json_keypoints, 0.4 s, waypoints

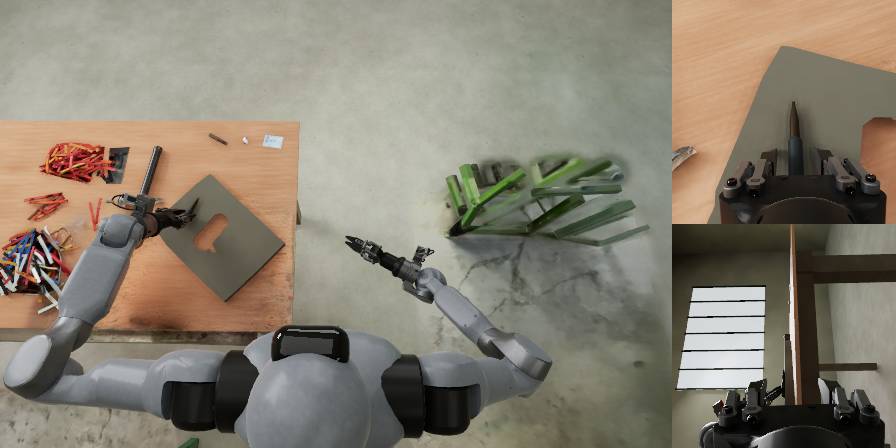R 434 -54 10, 48 88 0, 0 0 -100, 55. L 517 473 32, 53 -21 -82, -38 -93 0, 39. Camera 28 -38 1190, 37 2 -93, 1 -100 -2
{"right": {"points": [376.6, -159.6, 9.6, 433.8, -54.1, 47.6, 433.5, -53.8, -27.8]}, "left": {"points": [454.3, 499.0, 131.2, 506.3, 446.1, 32.4, 528.6, 500.8, 32.4]}}

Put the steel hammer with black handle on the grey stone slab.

{"right": {"points": [376.5, -159.9, 10.3, 433.3, -54.1, 47.9, 433.8, -54.5, -27.8]}, "left": {"points": [453.5, 498.8, 140.5, 505.8, 446.0, 41.7, 528.1, 501.2, 42.0]}}
